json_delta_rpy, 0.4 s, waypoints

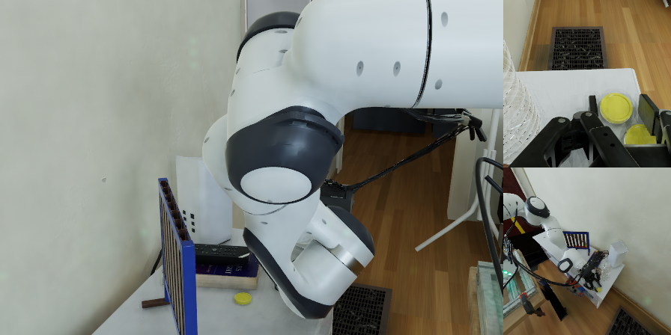R 363 -480 19, 0 -82 -57, -100 -1 1, 45. Camera 164 537 524, 33 -89 -30, -94 -35 0

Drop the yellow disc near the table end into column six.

{"arm": {"position": {"x": 0.0, "y": -4.4, "z": -7.5}, "rotation": {"roll": 0.2, "pitch": -0.4, "yaw": -0.1}, "grip": 0.50}}
